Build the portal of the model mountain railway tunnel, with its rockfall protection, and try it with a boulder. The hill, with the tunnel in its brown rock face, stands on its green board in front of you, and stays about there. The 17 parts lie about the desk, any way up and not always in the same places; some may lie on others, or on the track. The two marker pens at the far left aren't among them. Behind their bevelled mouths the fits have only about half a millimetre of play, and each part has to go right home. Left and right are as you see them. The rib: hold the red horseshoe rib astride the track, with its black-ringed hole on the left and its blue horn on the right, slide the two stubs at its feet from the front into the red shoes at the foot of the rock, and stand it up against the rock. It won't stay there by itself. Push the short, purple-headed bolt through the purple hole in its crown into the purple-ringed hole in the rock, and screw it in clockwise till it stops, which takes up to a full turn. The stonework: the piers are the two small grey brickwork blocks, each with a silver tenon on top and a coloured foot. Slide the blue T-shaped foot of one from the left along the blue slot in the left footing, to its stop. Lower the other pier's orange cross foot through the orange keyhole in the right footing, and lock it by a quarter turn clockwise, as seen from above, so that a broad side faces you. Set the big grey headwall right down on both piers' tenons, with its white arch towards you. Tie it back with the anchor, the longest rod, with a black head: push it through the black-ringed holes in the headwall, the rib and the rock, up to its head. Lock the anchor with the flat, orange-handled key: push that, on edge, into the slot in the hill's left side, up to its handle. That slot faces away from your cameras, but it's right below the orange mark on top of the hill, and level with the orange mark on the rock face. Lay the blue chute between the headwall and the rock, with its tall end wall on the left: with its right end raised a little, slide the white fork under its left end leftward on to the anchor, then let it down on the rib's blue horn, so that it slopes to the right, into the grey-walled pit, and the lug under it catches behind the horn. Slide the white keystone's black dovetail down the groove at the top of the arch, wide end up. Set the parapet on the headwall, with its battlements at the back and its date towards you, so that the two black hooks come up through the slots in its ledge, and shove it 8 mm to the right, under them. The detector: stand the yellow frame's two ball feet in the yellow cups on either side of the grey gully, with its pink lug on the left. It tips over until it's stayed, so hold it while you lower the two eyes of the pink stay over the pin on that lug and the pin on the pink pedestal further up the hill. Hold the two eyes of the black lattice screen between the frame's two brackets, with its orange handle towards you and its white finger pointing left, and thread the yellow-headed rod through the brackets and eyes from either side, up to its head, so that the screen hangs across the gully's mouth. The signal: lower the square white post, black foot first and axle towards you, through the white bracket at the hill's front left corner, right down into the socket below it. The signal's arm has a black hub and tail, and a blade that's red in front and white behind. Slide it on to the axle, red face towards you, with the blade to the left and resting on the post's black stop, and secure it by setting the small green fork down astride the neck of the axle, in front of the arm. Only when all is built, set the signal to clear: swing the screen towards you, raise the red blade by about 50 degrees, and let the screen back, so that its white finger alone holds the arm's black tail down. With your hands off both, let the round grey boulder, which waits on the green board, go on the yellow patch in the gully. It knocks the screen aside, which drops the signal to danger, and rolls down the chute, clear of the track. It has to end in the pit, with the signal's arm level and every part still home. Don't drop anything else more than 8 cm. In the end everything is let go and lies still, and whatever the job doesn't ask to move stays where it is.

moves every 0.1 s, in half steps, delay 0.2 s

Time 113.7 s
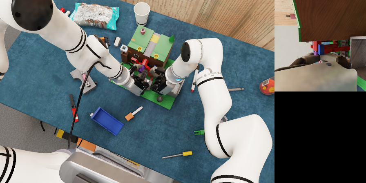C572 R513665325427529562525596484000e547592256 L504665327550532580507591459020e459548300

hold
L498500501501500502516
L498500501501500502516
L498500501500500500512
hold
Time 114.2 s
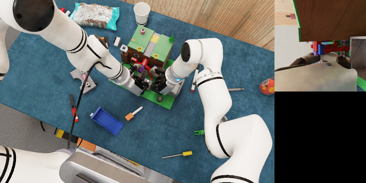C572 R513665325427529562525596484000e547592256 L504665328550532581507591459022e459548300

hold
hold
L500498500491500482500
L500500500484500465500
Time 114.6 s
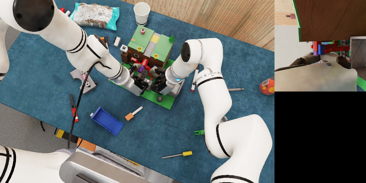C572 R513665325427529562525596484000e547592256 L504665328550532581507591459023e455549302

L494502507475496454500
L497500503472496447500
L499500496471500445500
L498502494470500445500
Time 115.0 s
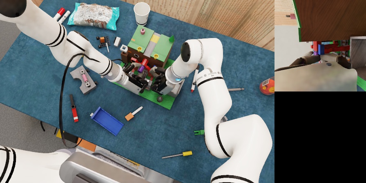C572 R513665325427529562525596484000e547592256 L504665328559527576533578447023e440560309

L497502493474500450500
L498502490477500453500
L500500489485502474500
L501500491494502491500
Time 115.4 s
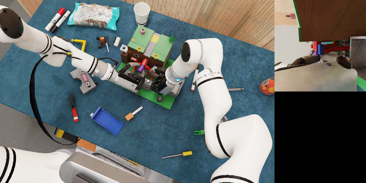C572 R513665325427529562525596484000e547592256 L504665329567517572557551435024e428577310

hold
hold
hold
hold
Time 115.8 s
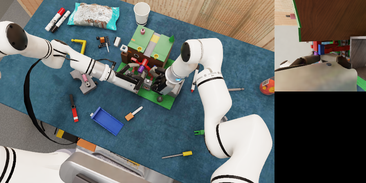C572 R513665325427529562525596484000e547592256 L504665328568517571558547434024e427584308

L499500498500500500472
L499500498500500500472
L500500500500500500485
L500500500500500500486
L500500500500500500486
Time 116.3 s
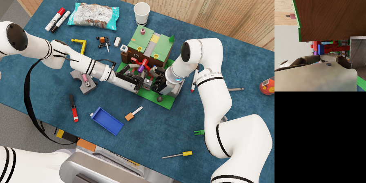C572 R513665325427529562525596484000e547592256 L504665328568517571558547434019e428581309

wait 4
L500500500507500512490
L500500500513500527490
L499498503516500535490
L499500503518500534490
L501500502517500532490
L499500503515500533490
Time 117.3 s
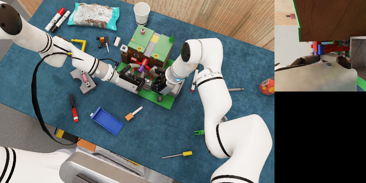C572 R513665325427529562525596484000e547592256 L504665327564523574547565440019e432569311

L499500503516500535490
L498500501518500534490
L498500501517500532490
L498500501515500533490
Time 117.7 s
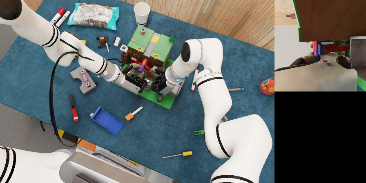C572 R513665325427529562525596484000e547592256 L504665328558528576529580448019e442557309

L498500501516500535490
L500500500518500534490
L498500501512502519490
L498500501505502507490
